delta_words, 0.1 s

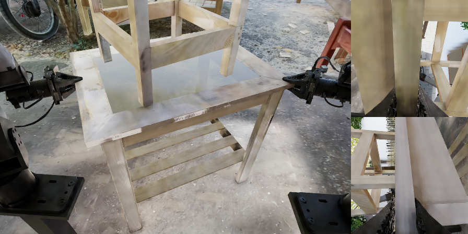R 382 394 615, -85 14 51, 14 99 -5, 22. L -311 398 603, 87 7 49, 6 -100 3, 19. Camera 388, 1 67 74, 100 -2 0

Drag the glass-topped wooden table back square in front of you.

R right 4 up 9 near 28 tipnear 1 cw 2 tipleft 2 close 13 L right 1 away 9 tipnear 1 tipleft 2 close 11
